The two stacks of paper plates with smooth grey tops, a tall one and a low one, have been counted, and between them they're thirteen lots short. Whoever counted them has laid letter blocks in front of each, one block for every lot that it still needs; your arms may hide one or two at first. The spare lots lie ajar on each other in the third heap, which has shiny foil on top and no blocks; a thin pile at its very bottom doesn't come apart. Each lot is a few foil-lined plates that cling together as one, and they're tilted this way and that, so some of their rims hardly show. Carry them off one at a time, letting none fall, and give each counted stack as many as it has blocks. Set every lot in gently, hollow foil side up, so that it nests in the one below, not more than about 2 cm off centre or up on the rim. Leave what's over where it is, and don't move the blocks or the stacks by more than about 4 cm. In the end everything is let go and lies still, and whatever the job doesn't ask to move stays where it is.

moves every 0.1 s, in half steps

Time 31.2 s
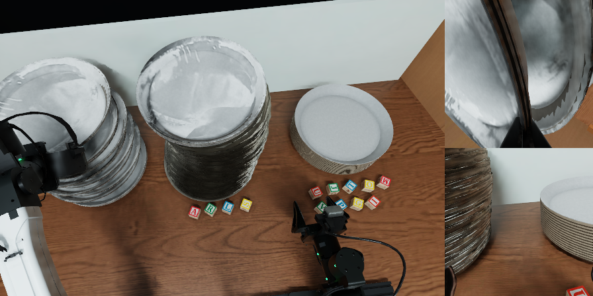C562 R561684305484509598599507516092 L397641315460574555514564424004

L502496498
L502496498
L502496500
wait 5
L506482499
L514464500
L520438504504504500496
L519430512504506500496
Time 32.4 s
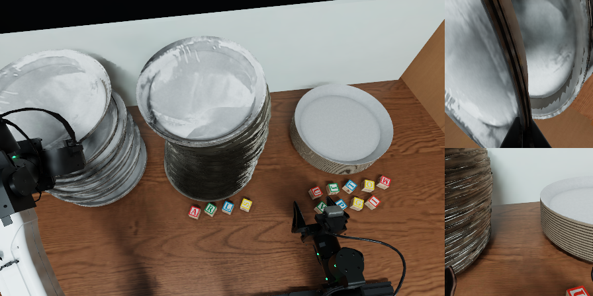C562 R561684305484509598599507516092 L401632313460572557512565425004

L530418517506514501496
L542408523510520503496
L579428529512532503496
L611456537512540501496
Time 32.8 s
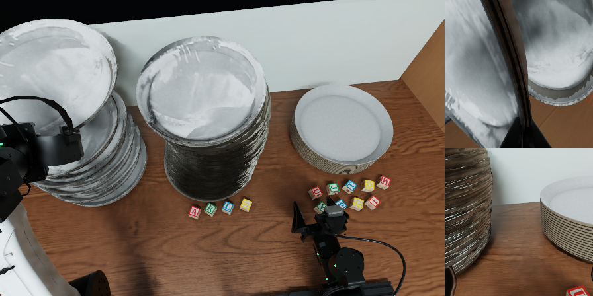C562 R561684305484509598599507516092 L410615315464566565501570429004

L638496540500546496496
L647516539493546493496
L646524541492544495496
L644526546494542495496
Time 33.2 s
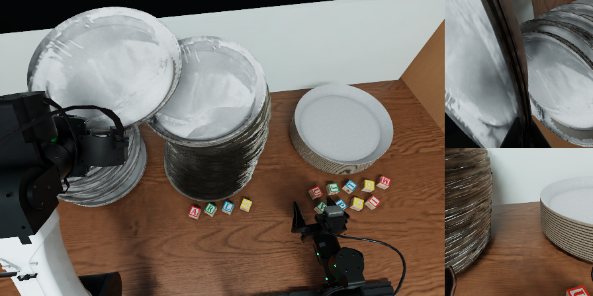C562 R561684305484509598599507516092 L436614319484566573481571432004

L641530550494538497496
L639532550494536499496
L627540554494530501496
L614544557494526501496
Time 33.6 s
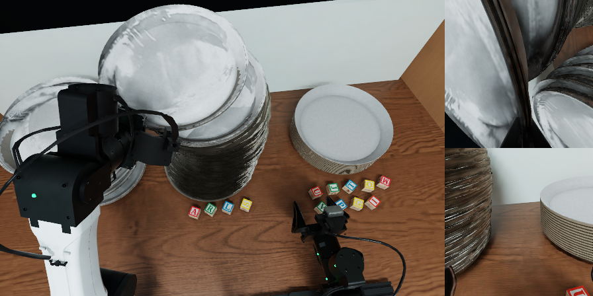C562 R561684305484509598599507516092 L461615325502565576464571440004

L572566540488514501496
L541592531482506502496
L512594515480498502496
L500568498488496499496
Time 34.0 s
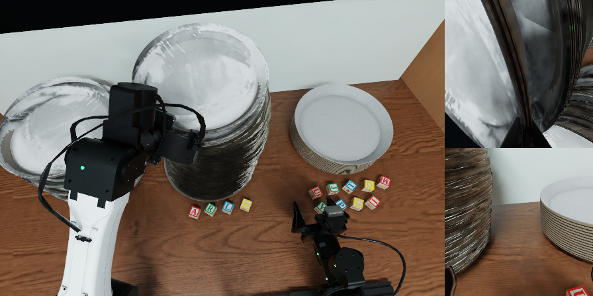C562 R561684305484509598599507516092 L469627331505570571459566437004

L497530492
L497512490
L498508496
L500512500
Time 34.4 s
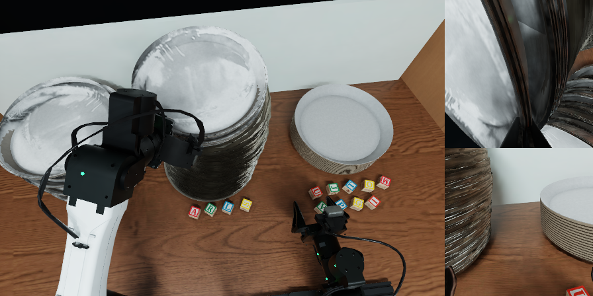C562 R561684305484509598599507516092 L468628329506570571460567437004

L500516502
L500516502
L500512502
L500506500
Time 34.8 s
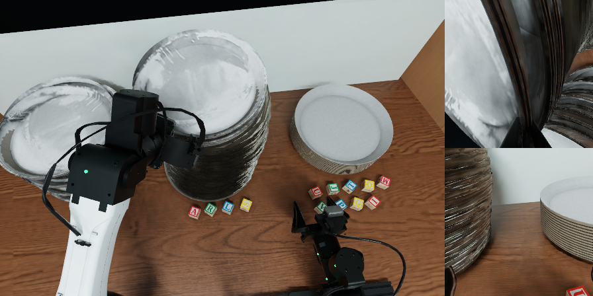C562 R561684305484509598599507516092 L468630329505571570461566436004

hold
hold
hold
hold
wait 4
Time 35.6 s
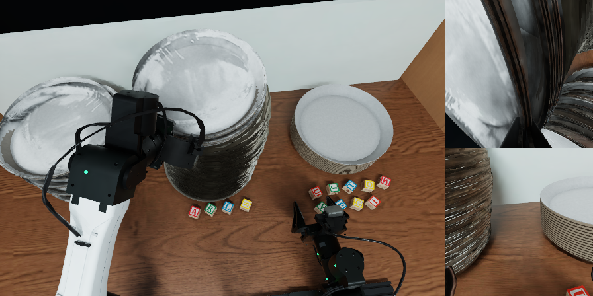C562 R561684305484509598599507516092 L468630329505571570461566436004

L500498500500500502514
L500496500500500502509
L496480496500500500506
L493466489
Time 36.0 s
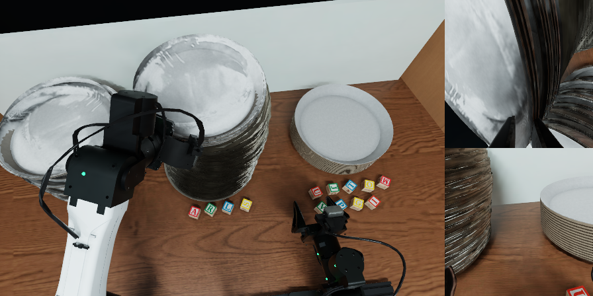C562 R561684305484509598599507516092 L468628328505570571461567436014

L488452483
L482458480
L454484477492490499500
L424502475492476495500
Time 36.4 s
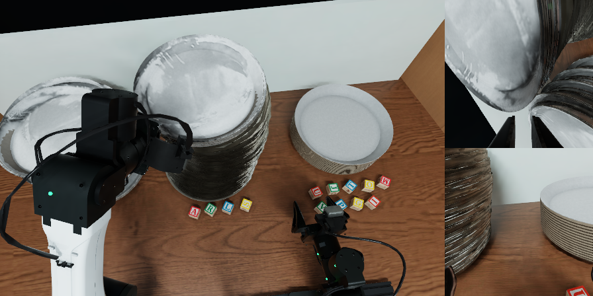C562 R561684305484509598599507516092 L463619322503569572464568436014

L393528466487464490508
L379540452485456486508
L373544452488452483510
L374552456488452481506
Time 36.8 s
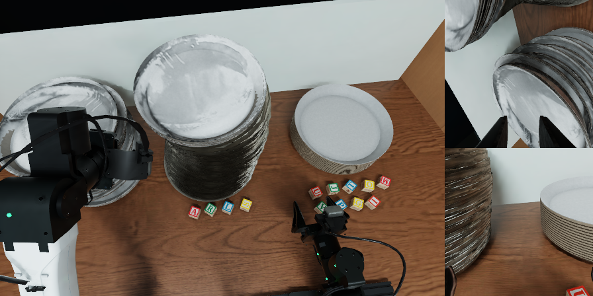C562 R561684305484509598599507516092 L440624314487573567486566426025

L376558460486452478509
L378560460486452478506
L387562469488456479508
L396564474488458479505
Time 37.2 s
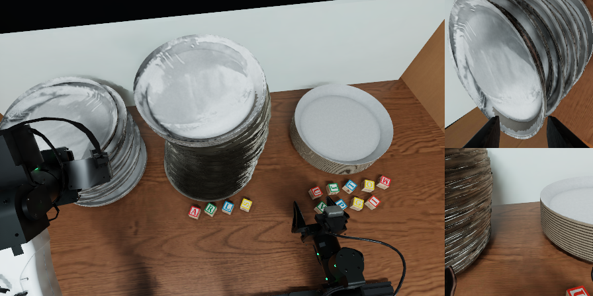C562 R561684305484509598599507516092 L418632307474577558515562423035

L424572496490466479505
L448580512492474481500
L473576521494486485500
L486566517493492489500
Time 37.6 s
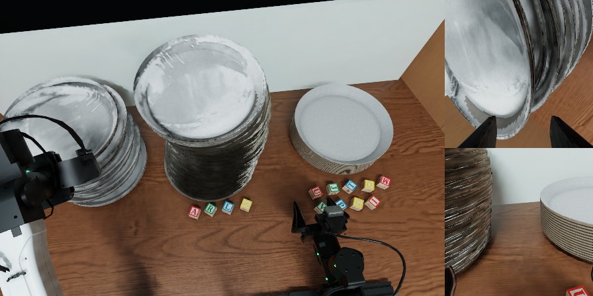C562 R561684305484509598599507516092 L409642308471580552529559425039

L495540509495496491500
L498522500497498494500
L498512500
L498512498
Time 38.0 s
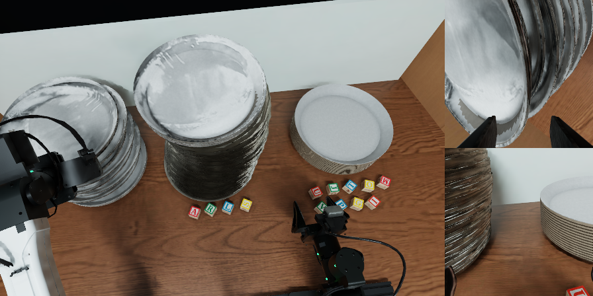C562 R561684305484509598599507516092 L408645309471580552530559425039

L498512500496500496500
L498514500496500496500
L500512500496500496500
L500510500496500496500
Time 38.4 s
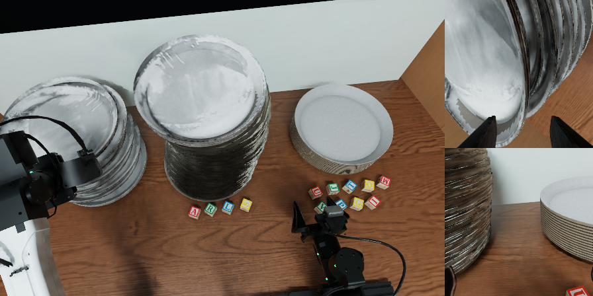C562 R561684305484509598599507516092 L408645309471581551531559425039

L502508502
L502508502
L500508502
L500508502
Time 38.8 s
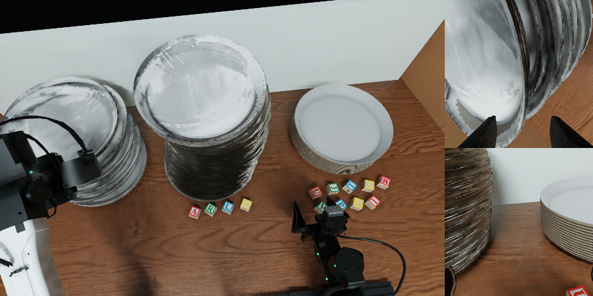C562 R561684305484509598599507516092 L408645309472581551531558425039

L500506502
hold
hold
hold
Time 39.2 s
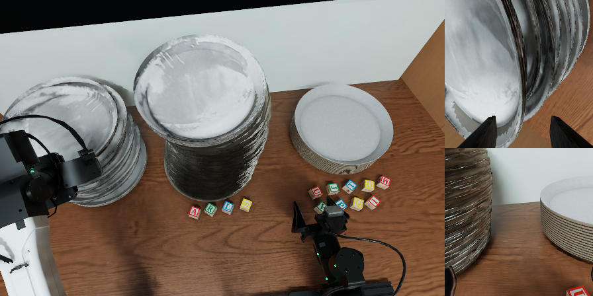C562 R561684305484509598599507516092 L408646309473582550532557424039

hold
L495514508502502498500
L490532515
L488544521
L490542521
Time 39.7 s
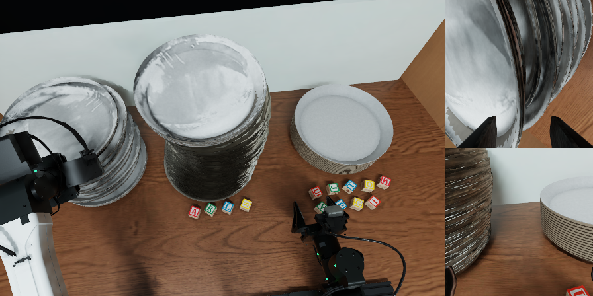C562 R561684305484509598599507516092 L407651311473582551533557425039

L490530521
L490528521
L492522517
L493516511
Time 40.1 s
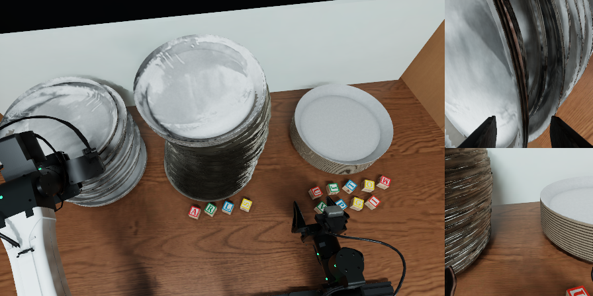C562 R561684305484509598599507516092 L405655314474582551533557425039

L495510508
L497506506
L498506504
L498504504
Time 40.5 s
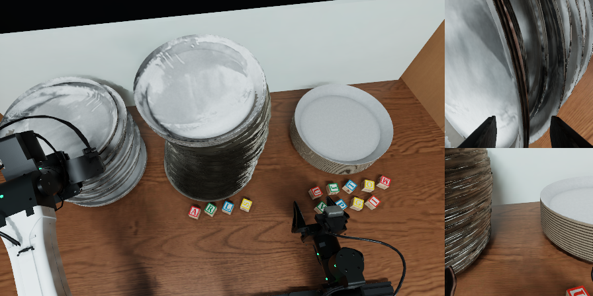C562 R561684305484509598599507516092 L405655315474582551533557425039

L498504504
L498504502
hold
hold
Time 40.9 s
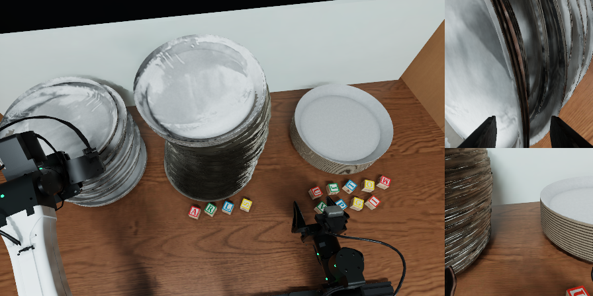C562 R561684305484509598599507516092 L405656315474582551532557425039

hold
hold
L500500500500500500467
L500500500500500500467
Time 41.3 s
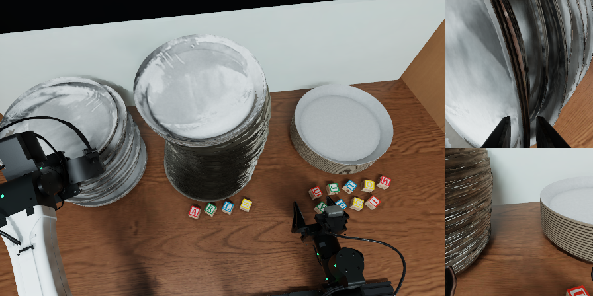C562 R561684305484509598599507516092 L405656315474582551532557424020

L500500500500500500486
hold
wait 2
L500486502506500501496
L499470506512500503500
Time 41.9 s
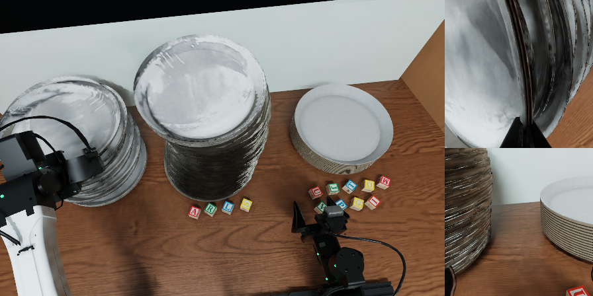C562 R561684305484509598599507516092 L404656315473581552532558425004

L497456508514500504500
L497444510516500502496
L495436511518500502496
L494434513518500504496
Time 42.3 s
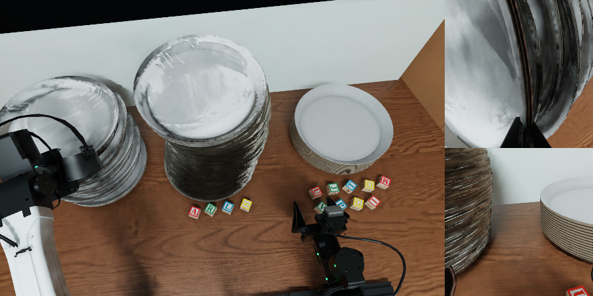C562 R561684305484509598599507516092 L404652316474580555532561427004

L495448511514500504496
L495460508512500503496
L495466506510500503496
L496466504510498503496
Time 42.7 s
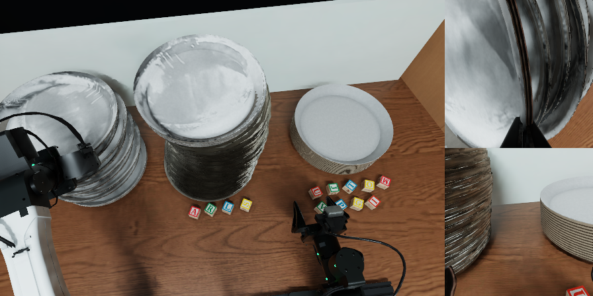C562 R561684305484509598599507516092 L404651317474579556531561428004

L496466504510498503496
L496466504510498503496
L498472504508498503496
L498482502
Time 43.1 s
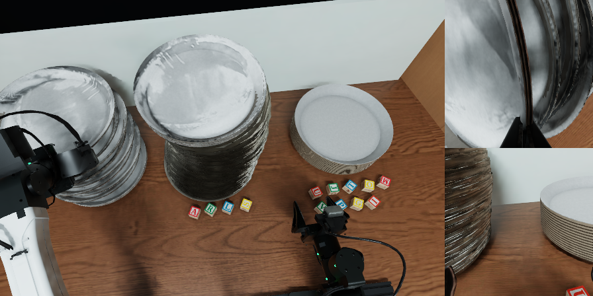C562 R561684305484509598599507516092 L404648317473577558531564429004

L500490500
L500496500
hold
hold
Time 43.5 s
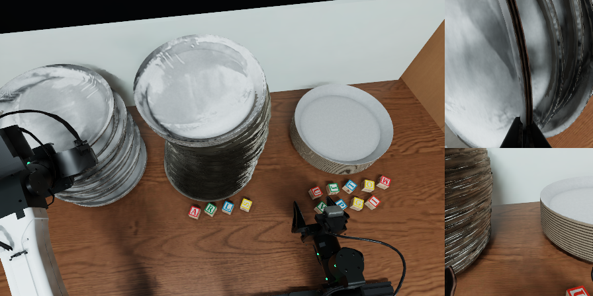C562 R561684305484509598599507516092 L404647317473576559531564430004

hold
L506480501506500501496
L512460501510502499496
L520430500512506497496
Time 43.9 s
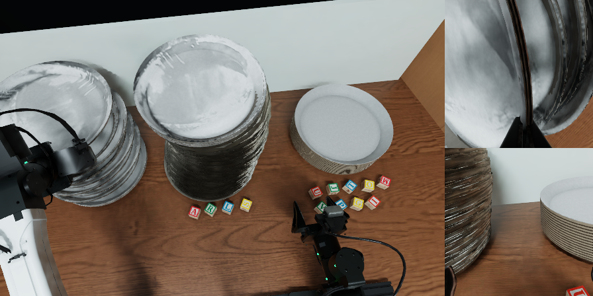C562 R561684305484509598599507516092 L404645317473575560531566431004

L528408501515510494496
L535386508517516494496
L541376511517522496496
L575392516518530500496
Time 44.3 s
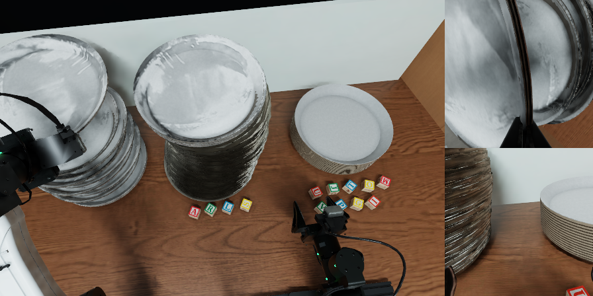C562 R561684305484509598599507516092 L409623316478571567529571435004

L606412522522538504496
L642458522510546503496
L659490522500548500496
L660516524492546501496
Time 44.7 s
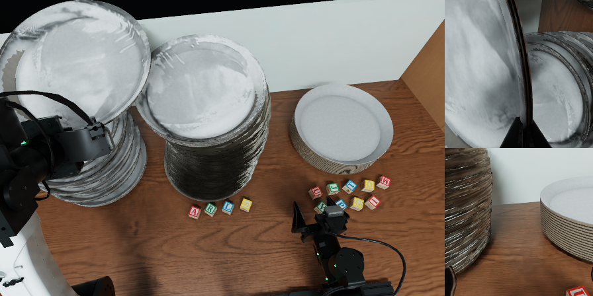C562 R561684305484509598599507516092 L433614318496565576512576436004

L656520526490542503496
L650520529493536505496
L645520534499534506496
L633522535501530506496
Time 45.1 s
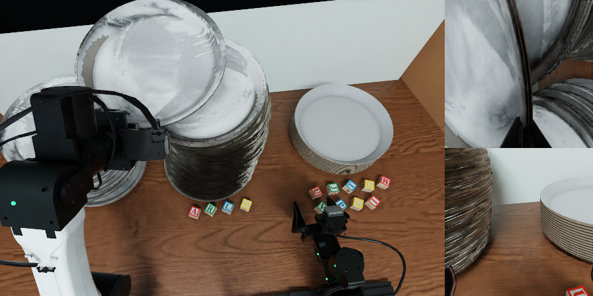C562 R561684305484509598599507516092 L461614322515565574494575435004

L625532532499528508496
L586560526491518509496
L552588524485508510496
L517590510481500512496
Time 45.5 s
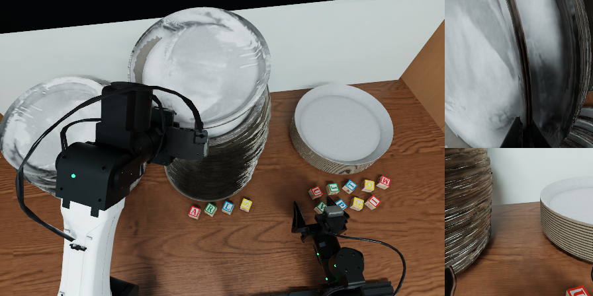C562 R561684305484509598599507516092 L477625328523570568484572432004

L499560494487496511496
L496520485497498506496
L496500485
L497498490
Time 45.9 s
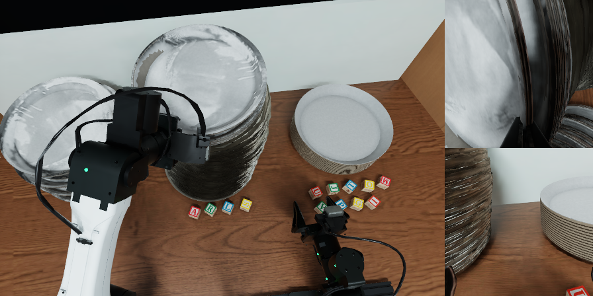C562 R561684305484509598599507516092 L476629327521573565483568429004

L499500494
L499502494
L499502494
L499500494
